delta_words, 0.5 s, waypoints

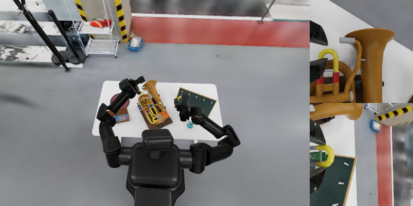R 199 1141 639, 4 60 80, 100 3 -6, 45. L -153 1263 797, 26 91 32, 44 19 -88, 28. Camera 1415, -1 88 47, 100 1 0

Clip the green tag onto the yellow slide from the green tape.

R down 35 away 40 tipaway 1 cw 19 tipright 2 close 13 L right 0 tipaway 0 close 1
